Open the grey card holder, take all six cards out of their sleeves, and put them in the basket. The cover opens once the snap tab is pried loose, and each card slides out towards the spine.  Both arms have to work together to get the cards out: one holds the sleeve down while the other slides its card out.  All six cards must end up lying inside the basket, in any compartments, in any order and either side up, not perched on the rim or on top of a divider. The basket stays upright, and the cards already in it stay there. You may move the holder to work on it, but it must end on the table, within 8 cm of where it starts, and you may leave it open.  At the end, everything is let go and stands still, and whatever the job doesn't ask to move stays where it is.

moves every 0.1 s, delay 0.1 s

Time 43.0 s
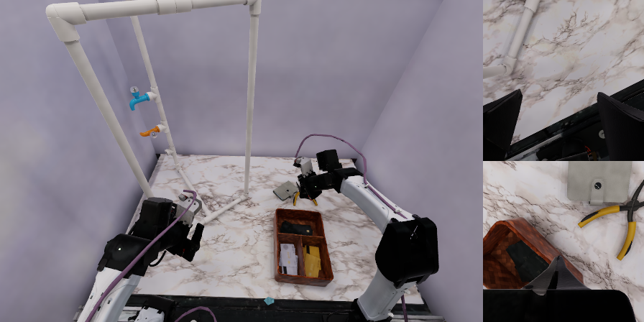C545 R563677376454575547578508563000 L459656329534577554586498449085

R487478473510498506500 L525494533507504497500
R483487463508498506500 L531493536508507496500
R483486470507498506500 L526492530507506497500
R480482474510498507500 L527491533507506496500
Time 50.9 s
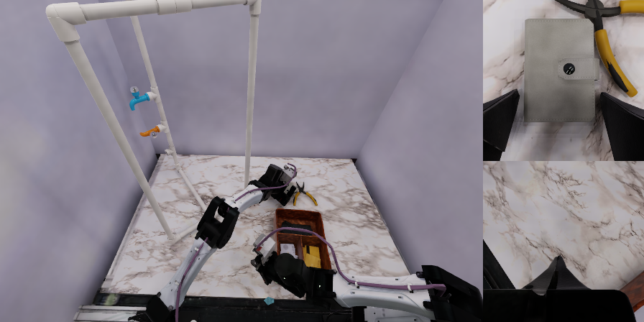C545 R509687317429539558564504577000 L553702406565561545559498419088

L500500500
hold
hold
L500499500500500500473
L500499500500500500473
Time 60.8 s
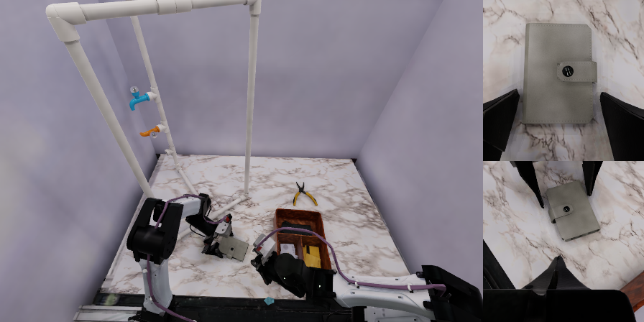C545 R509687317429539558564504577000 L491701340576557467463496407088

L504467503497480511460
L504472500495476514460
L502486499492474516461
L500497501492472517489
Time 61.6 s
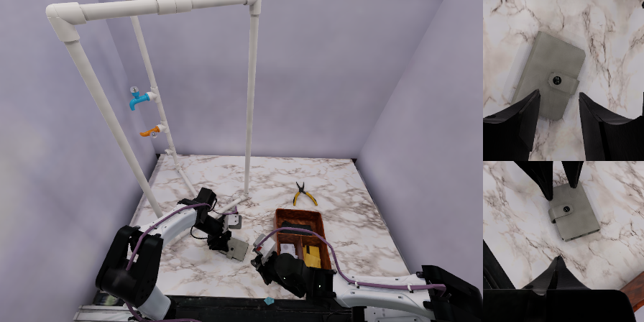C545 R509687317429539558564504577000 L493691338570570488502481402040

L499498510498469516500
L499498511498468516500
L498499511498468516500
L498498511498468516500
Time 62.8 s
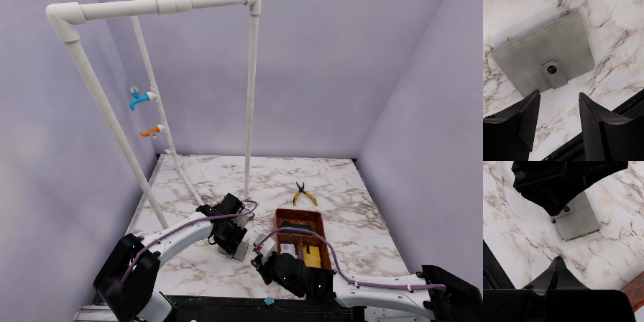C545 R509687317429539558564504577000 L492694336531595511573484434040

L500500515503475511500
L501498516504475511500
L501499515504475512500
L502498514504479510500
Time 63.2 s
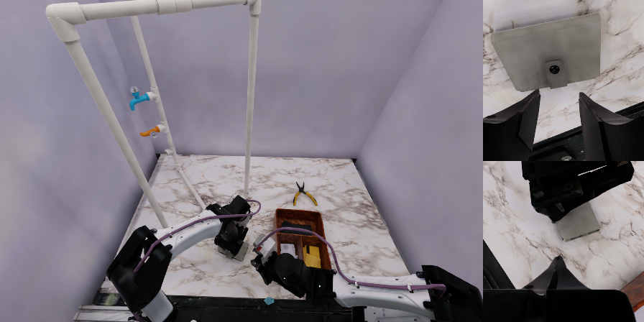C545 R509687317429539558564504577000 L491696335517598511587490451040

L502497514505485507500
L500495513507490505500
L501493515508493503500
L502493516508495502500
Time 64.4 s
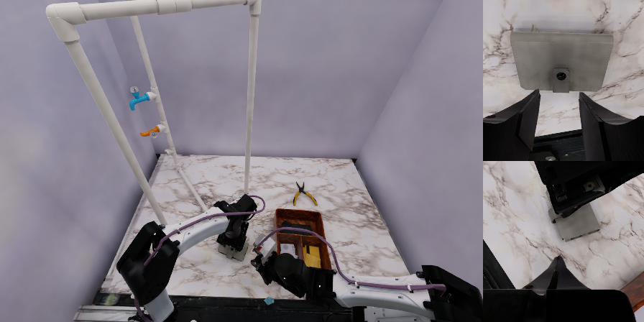C545 R509687317429539558564504577000 L491695338506598517594500465040

hold
hold
hold
hold
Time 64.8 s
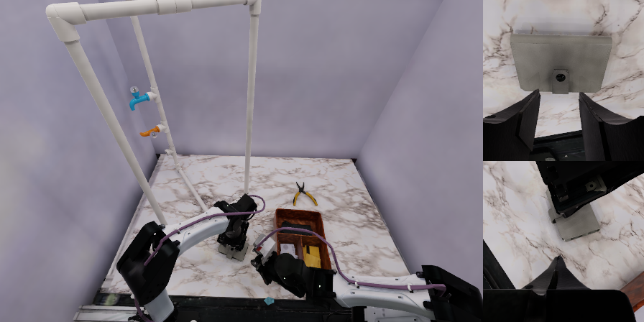C545 R509687317429539558564504577000 L491695338507598517594500465040

hold
L500504499500502500500
L500507499
L500508499
L499511498499503501500
L497513496498504501500
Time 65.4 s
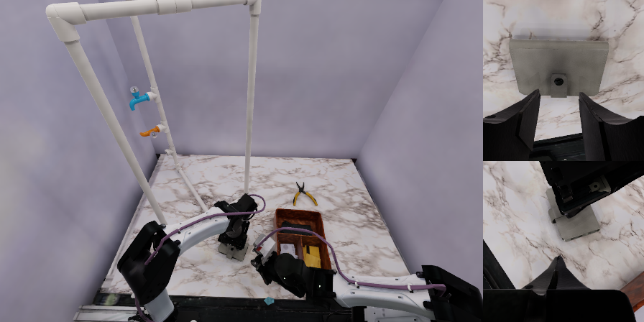C545 R509687317429539558564504577000 L492695339508598519594499465040

L496513495498504501500
L495514494498504501500
L496514493498503501500
L496515494498503501500
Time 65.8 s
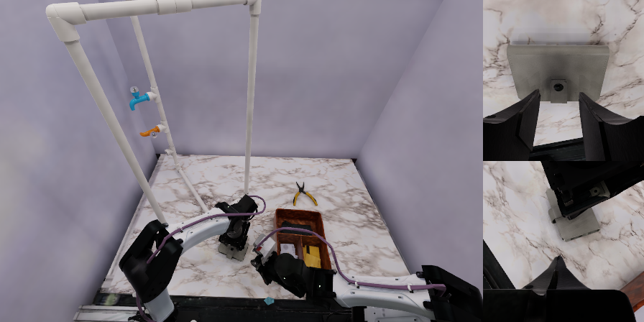C545 R509687317429539558564504577000 L492697340509598519593499463040

L496516493497503502500
L496515494498502502500
L496515493498502501500
L495515493
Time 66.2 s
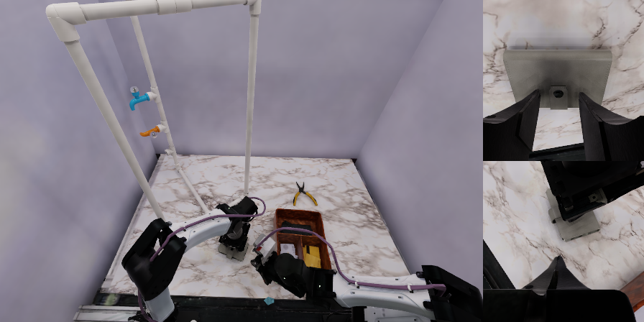C545 R509687317429539558564504577000 L493700340508598519593499463040

L495515493
L496513493498502501500
L500500500500500500500
hold
L500499500
L500499499
hold
L500499499500500500460
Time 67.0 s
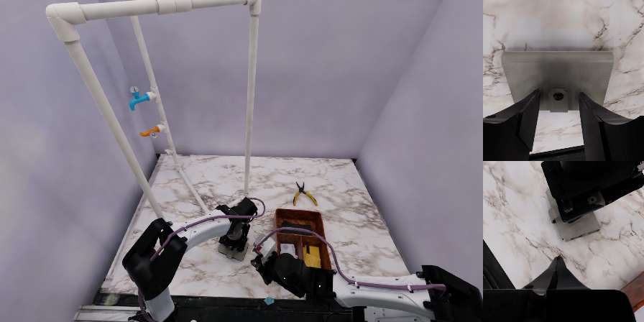C545 R509687317429539558564504577000 L493701340508598519593499463040

L500499499500501500460
L499500499500500500472
L499500498499500500481
L499500498499500500481
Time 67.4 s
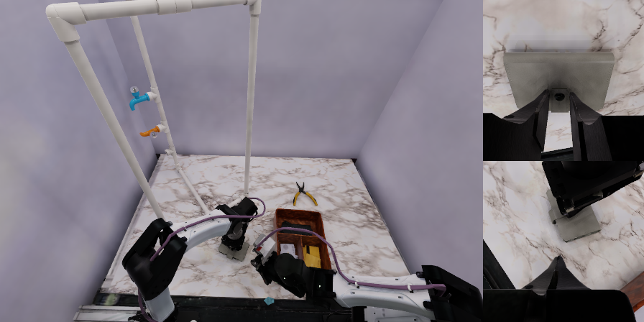C545 R509687317429539558564504577000 L493701340509598519593499462019

L499500498499501500481
L499500498
L499500498
L499500498
L499500498
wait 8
R495507507502500503500 L498498498500506500490
R491513514504500505500 L497496498500512500490
R491514514504500505500 L497496498500512500490
R493520514503500503500 L496498497500514500490
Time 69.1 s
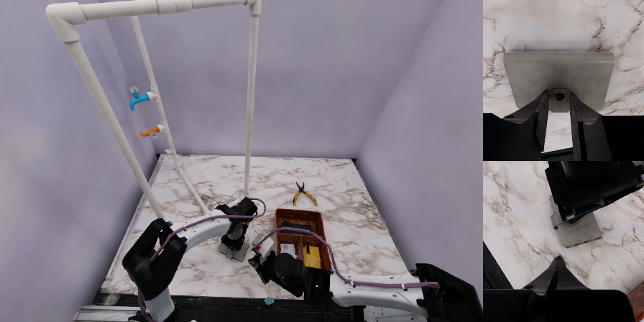C545 R507688318427536558564505577000 L493701340509598519590500457019

R494516513503500503500 L495500497500514499490
R493513512503500503500 L495501497500514499490
R497512509 L496501498500511499490
R499511507 L498500499500507499490
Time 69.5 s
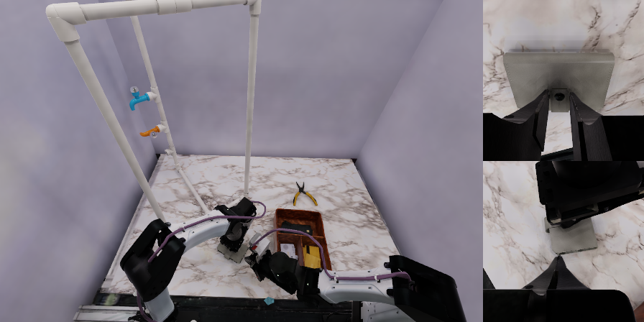C545 R504692321427534559564505577000 L492701340511598517584500446019

R500510507 L499500499500504499490
R500513507
R501515507
R501514507
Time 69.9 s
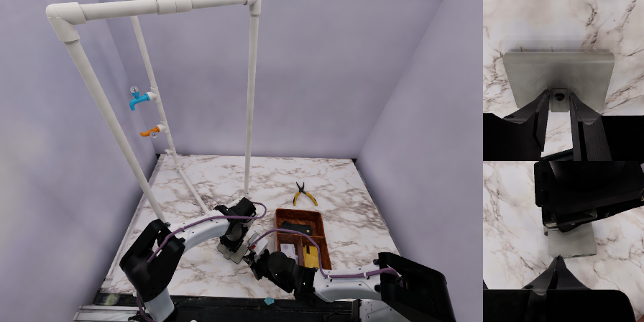C545 R503694322426532559564505577000 L492701340512598516582500443019

R500512508
R501510507
R501507505
R502504504
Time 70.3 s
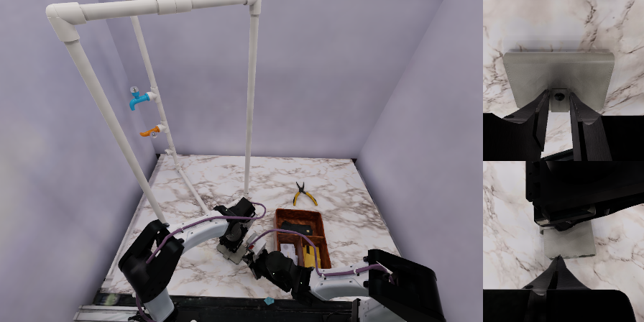C545 R502697324426533559564505577000 L492701339513598516581499442019

R502503504
R503503503
R503504503
R503504503
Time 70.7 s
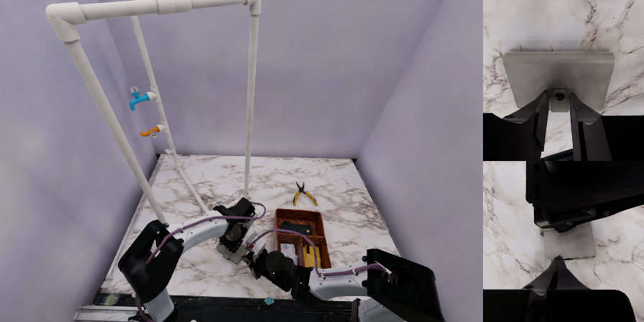C545 R502697324426532559564505577000 L492701339513598516581499442019

R503505502
R503505500
R502504499
R502503499
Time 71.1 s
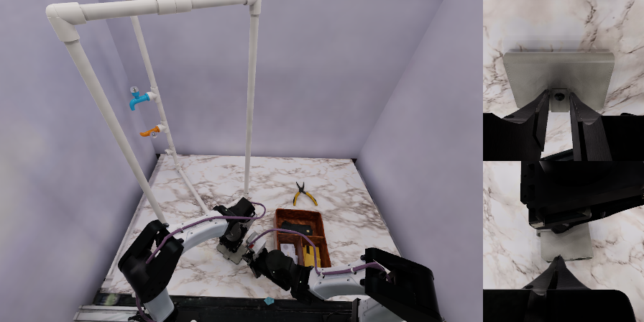C545 R502697325426532560564504577000 L492701339513598516581499442019

R502502499
R501502499
hold
hold
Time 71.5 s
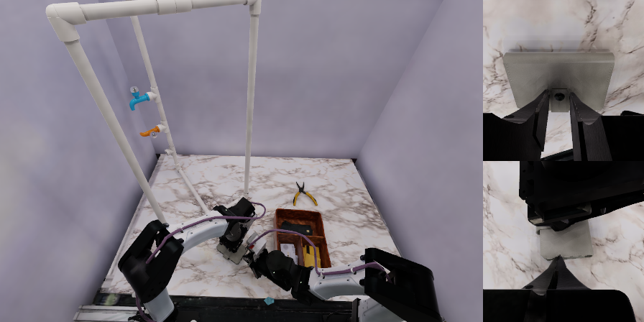C545 R503698325426532559564504577000 L492701339513598516581499442019

hold
R494502503
R488505507
R484506510
R479501513
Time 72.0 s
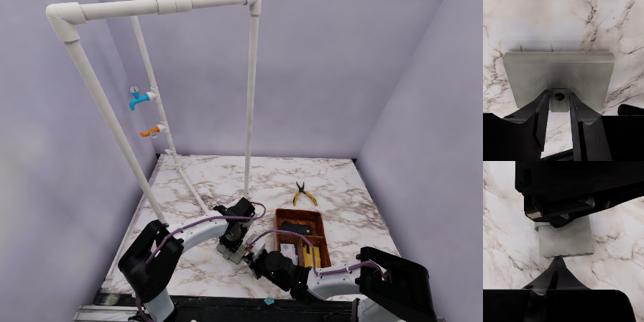C545 R503701325427535559564503577000 L492701339513598516581499442019

R479490513502500505500
R482487510502500506500
R487490507502500505500
R488494506502500505500
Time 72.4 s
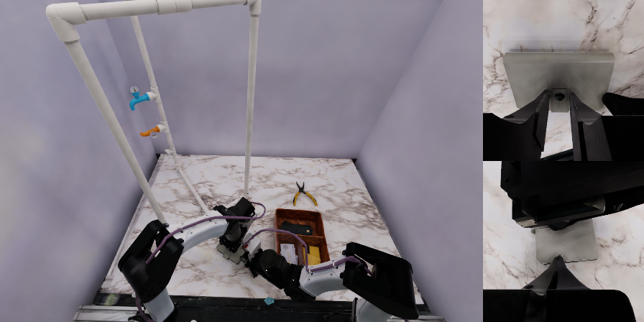C545 R500704326428537559564503577000 L492701339513598516582499442019

R489496506502500505500
R490496506502500504500
R491499505501500503500 L503500499
R493502504 L503500499
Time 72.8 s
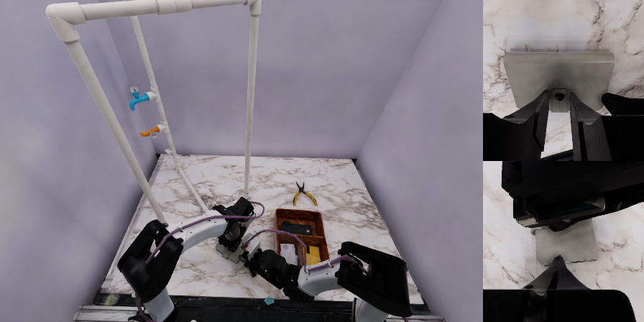C545 R499704327427534559564503577000 L491701340512598517582500443019

R493503503 L503500499
R494503503 L504500499
R495503503 L505500498
R496503502 L506500497
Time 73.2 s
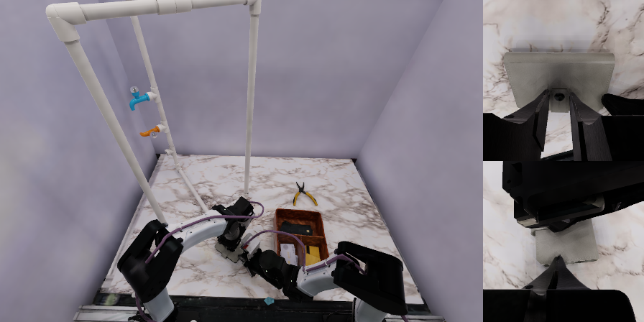C545 R498704328427532560564504577000 L490701341511598517583501444019

R496503502 L506500497
R496503502 L506500497
R496503502 L506500497
R497503502 L506500497
R496503502 L506500497
R499496499 L506500497
R502489497500500501500 L506500498
R502482497 L506500498
R501475498 L506500497
R497478501 L506500497
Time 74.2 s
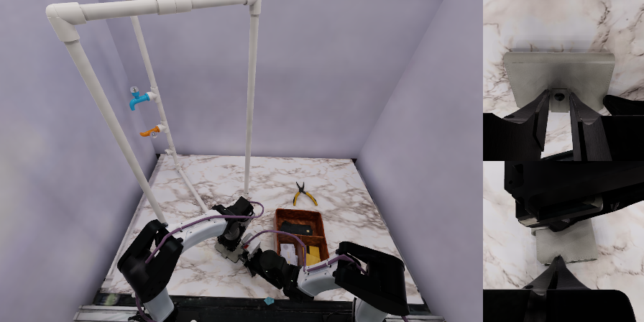C545 R499703328426532560564504577000 L490701341510598518583501444019

R494485503 L506500498
R491493504498500498500 L506500498
R489495504 L506500498
R488496504 L506500498
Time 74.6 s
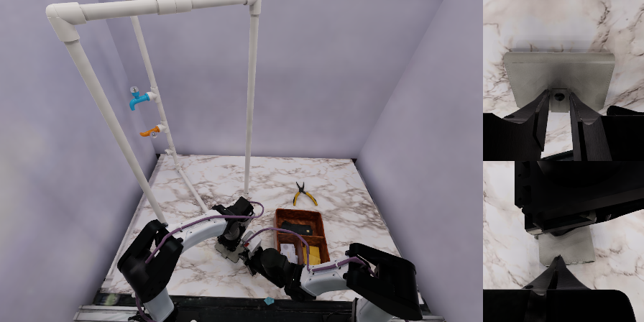C545 R498700328426531560564504577000 L490701341510598518583501444019

R492500503 L506500498
R494503502 L505500498
R495501502 L506500498
R494497502 L505500498
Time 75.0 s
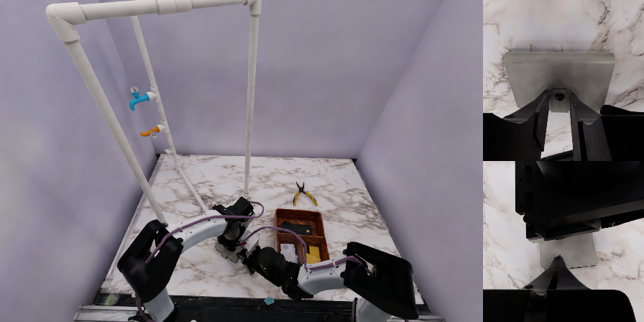C545 R497701328427533559564504577000 L490701341510598518583501444019

R494495502 L505500498
R494495503 L505500498
R494495503 L505500498
R495495502 L505500498
R496497502 L505500498
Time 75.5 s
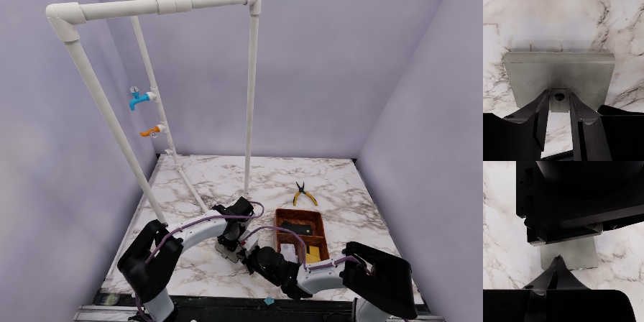C545 R496700328426532559564504577000 L490701340511598517583501444019

L504500498
L503500499
L503500500
L502500500
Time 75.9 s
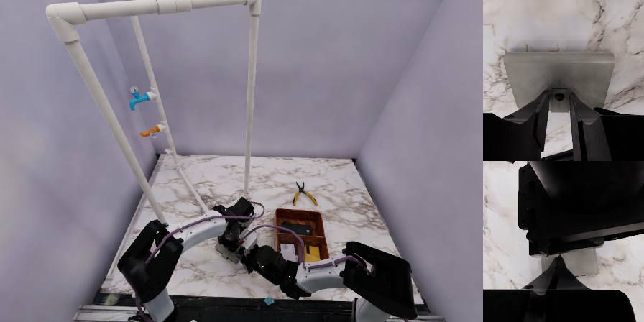C545 R496700329426533559564504577000 L491701340511598517582500443019

L502500500
L502500500
L502500500
L502500500
R500503500 L502500500
R500506500 L502500500
R500509500
R499508500
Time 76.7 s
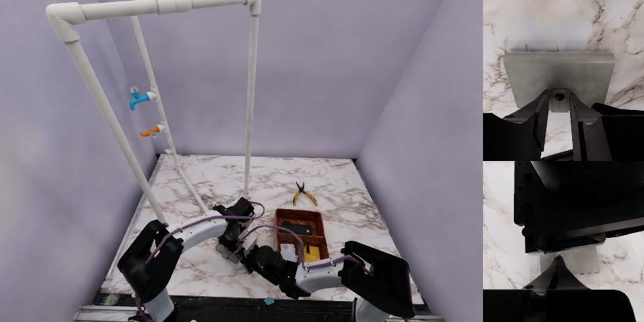C545 R496702328427535559564504577000 L491701340511598517582500443019

R499503501502500503500
R499501500502500503500
R500503500502500503500
R501504499
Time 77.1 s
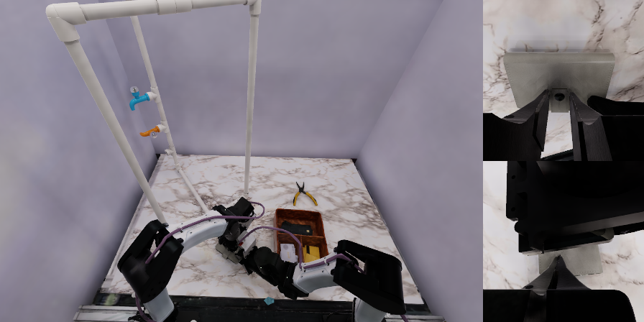C545 R496704329427534559564504577000 L491701340512598517582500443019

R502503499
R504503498
R505503498
R505503498
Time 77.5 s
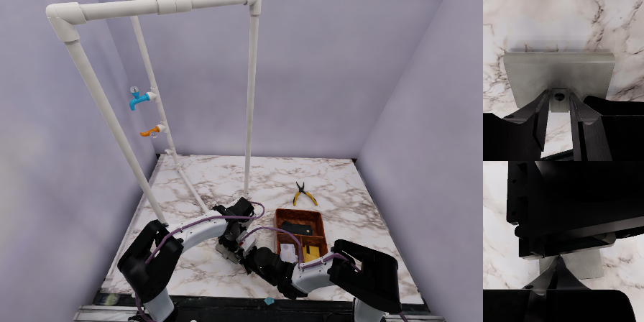C545 R495704329426532559564504577000 L491701340512598517582500443019

R505503498
R505504498
R504503498
R503503498
R502503499
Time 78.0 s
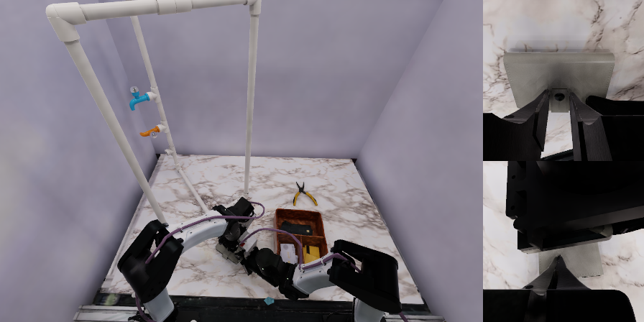C545 R495704329426531560564505577000 L491701340512598517582500443019

R502503499
R501503499
R501503499
R501503499
R501503499
R501503500
R501503500
R501502500
R501502500
R501502500
R501502500
R501502500
R501502500
R501502500
R501502499
R501502499
R508515496497500494500
R515528493495499489500
R517533492494499487500
R517533492494499487500
R516532491494499487500
R516532491494499487500 L500496501507500495490
R516532491494499488500 L500493500514500491490
R516531491494499488500 L492490503520500487490
R516531491494499488500 L487487507523500486490
